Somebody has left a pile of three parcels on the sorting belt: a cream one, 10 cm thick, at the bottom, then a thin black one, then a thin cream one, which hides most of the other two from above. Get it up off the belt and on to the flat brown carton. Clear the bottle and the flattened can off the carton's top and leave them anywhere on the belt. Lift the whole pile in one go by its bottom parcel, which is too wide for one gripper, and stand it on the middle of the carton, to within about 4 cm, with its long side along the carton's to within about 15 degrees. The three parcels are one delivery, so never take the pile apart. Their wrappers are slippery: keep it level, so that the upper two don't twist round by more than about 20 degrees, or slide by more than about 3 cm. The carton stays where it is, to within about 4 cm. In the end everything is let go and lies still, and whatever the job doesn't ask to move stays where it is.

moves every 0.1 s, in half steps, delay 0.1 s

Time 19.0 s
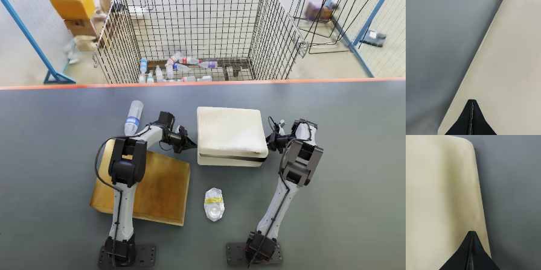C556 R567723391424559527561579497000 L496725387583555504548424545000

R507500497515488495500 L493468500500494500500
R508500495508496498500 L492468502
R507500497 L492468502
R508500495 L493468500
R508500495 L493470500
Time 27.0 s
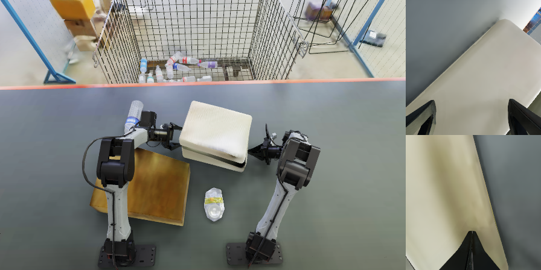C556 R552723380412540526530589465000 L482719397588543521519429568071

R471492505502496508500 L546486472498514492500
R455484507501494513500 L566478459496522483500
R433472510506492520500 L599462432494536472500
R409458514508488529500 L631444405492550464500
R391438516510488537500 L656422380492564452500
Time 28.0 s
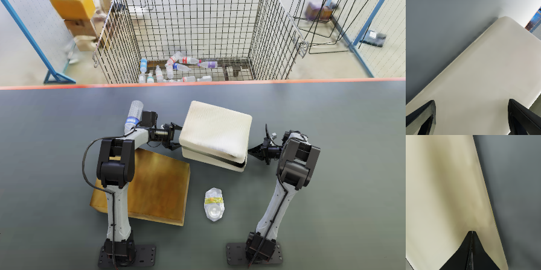C556 R552722380412539526530589466000 L482717396587544521519429568071

R360338528522484552500 L696314335495588433500
R360326528523486550500 L695302339498590432500
R355314524520486551500 L690288341500590432500
R350304517515486555500 L684276342504590429500
R341300501510484556500 L670272338509590425500
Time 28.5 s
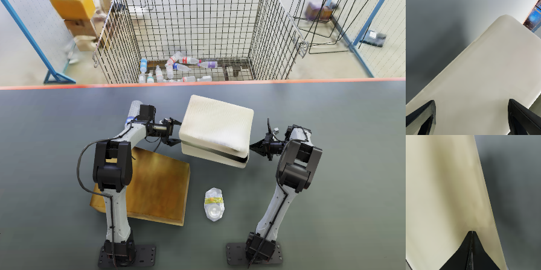C556 R552710380413541527531589465000 L482705395587545520520431570071

R333300487509484557500 L656268338513588423500
R322306468507484556500 L632278335515584424500
R314312449504484557500 L614284330513580423500
R307330431503482559500 L596304336519572425500
R309344420502482560500 L584328347520564427500
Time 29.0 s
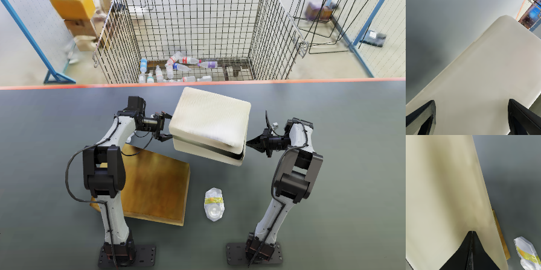C556 R543693372413543525532587463000 L473689389588543519520430568071

R309366413500476559500 L573354354517554432500
R311372410499470561500 L566374376522544436500
R311376410502464560500 L556388384519534439500
R312380408502460560500 L547400388515526443500
R314382409502456558500 L541406398517518447500
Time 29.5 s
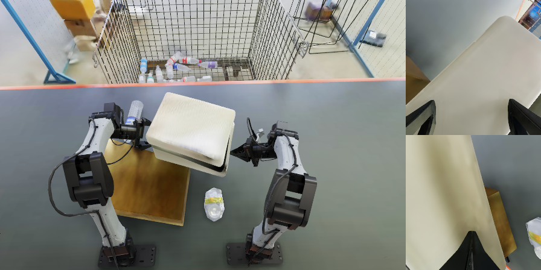C556 R525690358416550520540583462000 L455686374587545520520430568071

R315378407502452558500 L535412406516510451500
R313376406502448558500 L528416414514504455500
R313376403500444557500 L522422420512500458500
R309374401499440554500 L518430426513498461500
R308372400501436550500 L514438436512496463500
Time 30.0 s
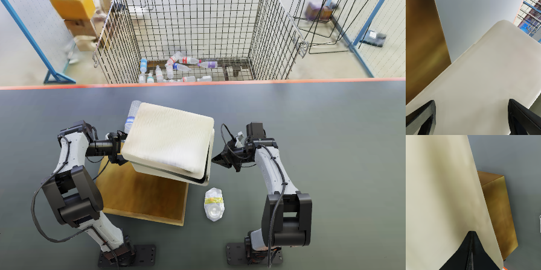C556 R507690350420559513553578468000 L436685360580549535514428568071

R302376397500436549500 L510442443511494467500
R300372398502434549500 L508444450512490470500
R298366397503436552500 L508448458510488469500
R299362399505436553500 L509454463510488466500
R309362406504438554500 L520462475508488460500
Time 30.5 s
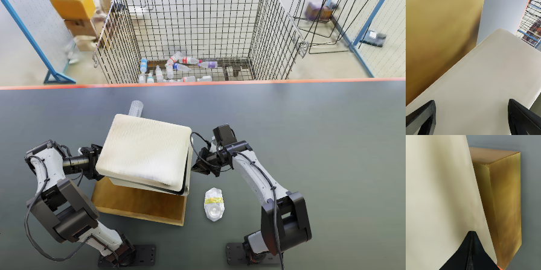C556 R487693342428570503567570475000 L415687348566557548513428569071

R316364410504438554500 L530470483508490458500
R334370415503440559500 L550470491505492454500
R345372419504442561500 L562470499506494449500
R363370425502444565500 L581472506505498444500
R374370430501446569500 L591472510504500441500
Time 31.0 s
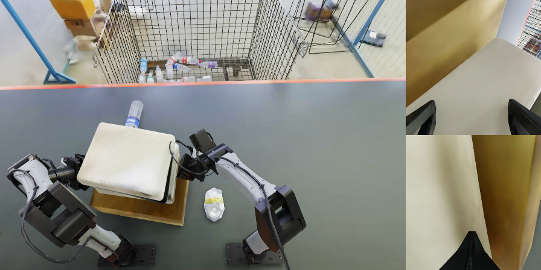C556 R476696337433574499573566481000 L404691343557561555511428568071

R382374433501446569500 L599476512502502440500
R385378430500446568500 L603480513501504439500
R389388425498444567500 L608486509501508439500
R389392425498444567500 L609488507499508438500
R388390427498444567500 L608488509501508439500
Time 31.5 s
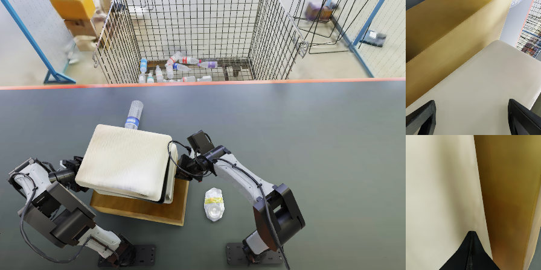C556 R475698338432573501572567482000 L403694344556560557509427568071

R388386427498444567500 L610488510499508438500
R399406439497452557500 L599490508498510447500
R412426449495460546500 L588496503495510455500
R432448465494472532500 L567498502495508464500
R452472482494482520500 L547502501494506472500
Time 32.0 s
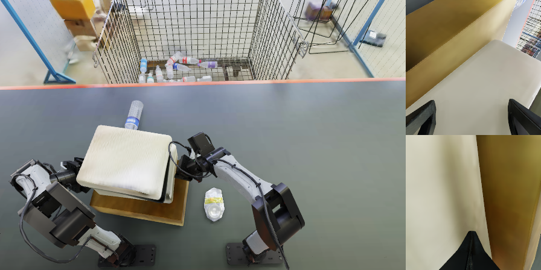C556 R475699339431572502571568483000 L403696344555560558508427568071

R471486494495492511500 L529502499494504480500
R491500506497500501500 L513504499492502486500
R503508514496506495500 L501504498494500491500
R515516521497510489500 L489504498494498494500
R522508518498506492500 L482502505494500491500
R526500514499502497500 L475498513495500490500
R539490517 L460494522496500491500
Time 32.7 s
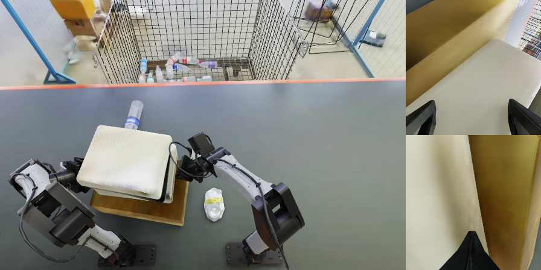C556 R477700339433574502572566480000 L403695344557560556506429570071

R545484514 L448488531
R546476510 L442484532
R541472509504496500500 L441486529
R531476510506496502500 L451490521
R519474514508496503500 L459494517
